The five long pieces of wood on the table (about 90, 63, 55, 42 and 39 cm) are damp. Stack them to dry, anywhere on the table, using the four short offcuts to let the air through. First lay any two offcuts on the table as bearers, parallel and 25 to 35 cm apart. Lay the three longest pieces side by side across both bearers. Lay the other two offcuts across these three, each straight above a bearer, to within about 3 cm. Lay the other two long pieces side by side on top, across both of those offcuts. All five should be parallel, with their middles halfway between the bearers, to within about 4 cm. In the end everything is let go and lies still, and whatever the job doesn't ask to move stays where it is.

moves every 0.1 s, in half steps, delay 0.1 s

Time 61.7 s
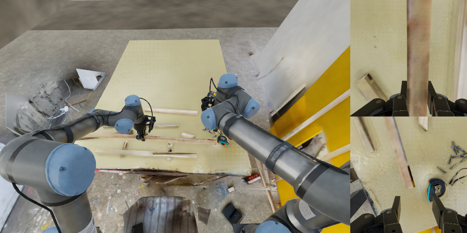C550 R552687386500600500539500592043 L447726390502600493488493401025

L513506465
L506504481
hold
hold
L500496502
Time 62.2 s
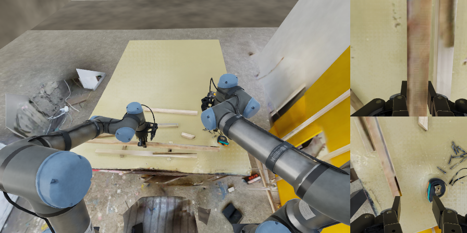C550 R552687386500600500539500592043 L448728385503600493488494401025

L500496502
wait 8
L502502496
L503506492
L503520494
L504534496
L502544498
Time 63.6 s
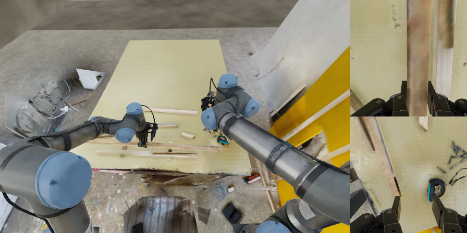C550 R552687386500600500539500592043 L449730385503600494488495401025

L501548494
L499536494
L500524496
L500510498
L500508496
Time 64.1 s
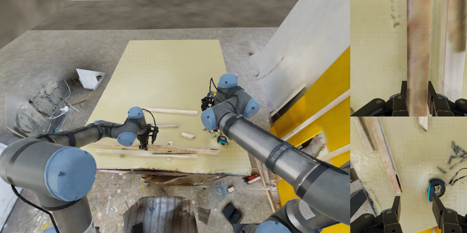C550 R552687386500600500539500592043 L449736385503600494488494401025

L500504496
L500504496
L500504498
L502504498
L500504498
L500504498
L500504498
L500504498
L500504498
L500504498
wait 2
L502502498500500500514
L502502500500500500507
L502490500500500500507
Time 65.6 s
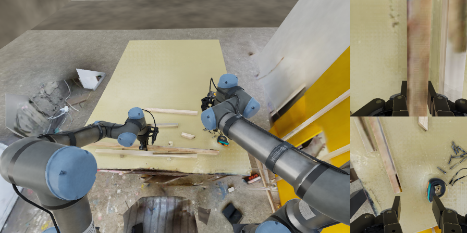C550 R552687386500600500539500592043 L449736385503600494488494401030

L500478500
L500438502
L500406504
L493406527
L484428548502498500500
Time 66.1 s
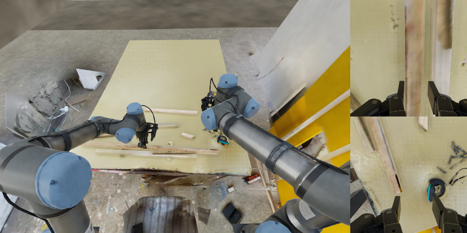C550 R552687386500600500539500592043 L449723385503600493488494401032

L469466593500494500500
L459490620500492502500
L450510649500492502500
L448514652500492504500
L448524652500492502500
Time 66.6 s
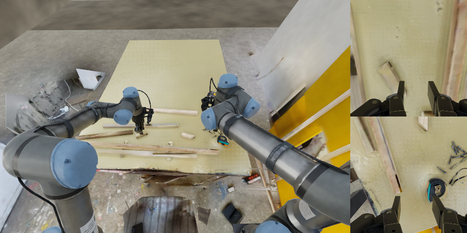C550 R552687386500600500539500592043 L440720412502600494493494400032

L450532645500492502500
L460536612500494502500
L472536581
L485524538
L492514519
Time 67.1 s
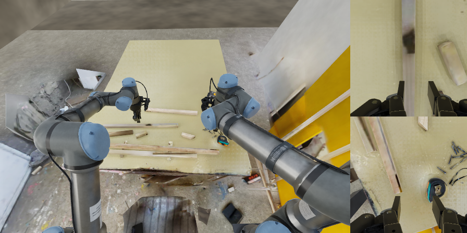C550 R552687386500600500539500592043 L432728436501600494497494400032

L498504502
hold
hold
hold
hold
L498504498500498500520
